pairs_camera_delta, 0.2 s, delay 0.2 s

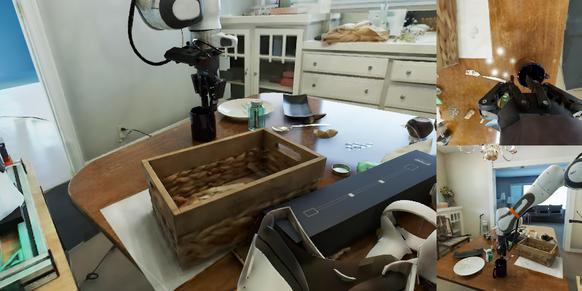R -27 -120 835, 4 89 45, -64 -32 70, 35. Camera 388, -6 -89 -45

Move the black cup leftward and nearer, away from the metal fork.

position x=-6 y=-52 z=-29 rotation rx=+0.3 ry=+0.0 rz=-0.4 grip=+1
